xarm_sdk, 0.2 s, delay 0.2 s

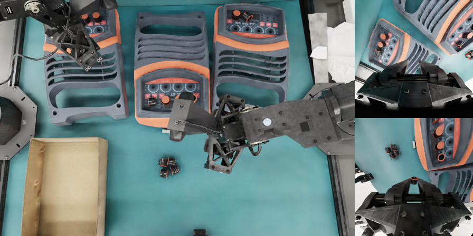R -60 -105 124, 5 13 -99, 97 -26 1, 19. L 146 190 142, 6 -9 -99, -80 -60 0, 30. Camera -128 -12 675, 20 -2 -98, -2 -100 1
right.set_servo_cartesian([-59.8, -105.3, 123.9, 179.4, -7.8, 75.0])
right.set_gripper_position(254)
left.set_servo_cartesian([145.9, 190.3, 142.3, 179.7, -6.3, -52.8])
left.set_gripper_position(397)

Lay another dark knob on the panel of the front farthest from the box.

right.set_servo_cartesian([-13.4, -125.9, 131.6, 179.7, -8.1, 71.4])
right.set_gripper_position(68)
left.set_servo_cartesian([101.6, 164.4, 138.6, 180.6, -6.7, -49.3])
left.set_gripper_position(410)
